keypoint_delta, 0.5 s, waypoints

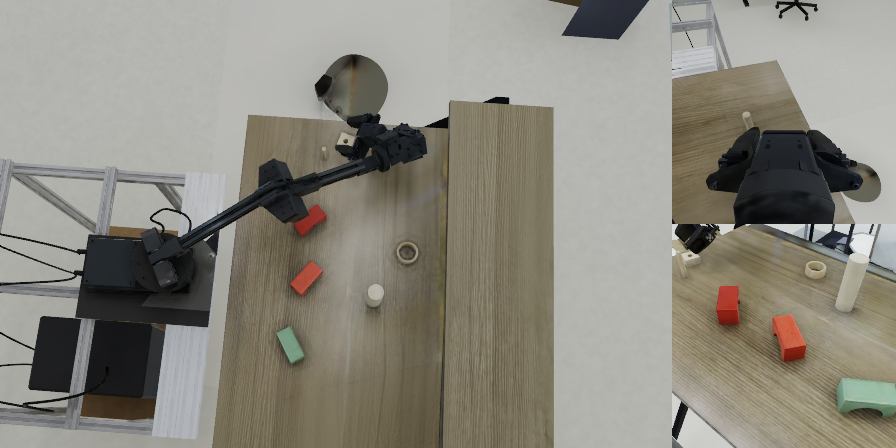R 23 1277 491, -76 57 31, 37 -1 93, 49. Camera 1323, 0 97 24, 100 0 0

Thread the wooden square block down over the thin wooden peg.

R500524499497498495499498504
